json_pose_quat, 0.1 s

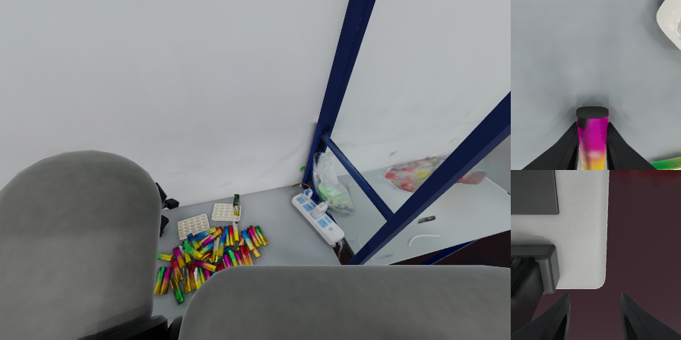R 67 -198 -167, -1 0 -100, 1 -100 0, 38. L 407 440 13, -14 8 -99, -50 -87 0, 19. Base. Camera 64 62 717, 70 1 -72, 0 -100 0
{"right": {"position": [0.067, -0.198, -0.167], "rotation": [0.002, 1.000, 0.003, -0.004], "gripper": 0.038}, "left": {"position": [0.407, 0.440, 0.013], "rotation": [0.022, -0.963, 0.257, 0.081], "gripper": 0.019}, "base": [0.000, 0.000, 0.000]}

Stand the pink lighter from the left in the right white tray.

{"right": {"rotation": [0.002, 1.000, 0.003, -0.005]}, "left": {"gripper": 0.013}}
